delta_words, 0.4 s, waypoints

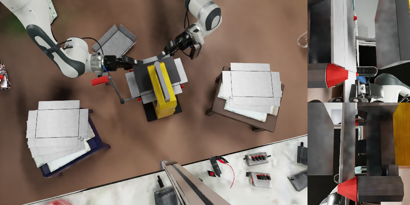R -64 898 382, 100 1 1, -1 100 1, 3. L 29 898 413, -81 0 -59, -2 -100 2, 3. Camera 1078, 0 98 21, 100 0 0

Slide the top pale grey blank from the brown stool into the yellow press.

R right 2 down 13 near 6 tipnear 1 tipright 1 close 3 L right 2 down 14 near 6 tipnear 1 tipleft 1 close 3
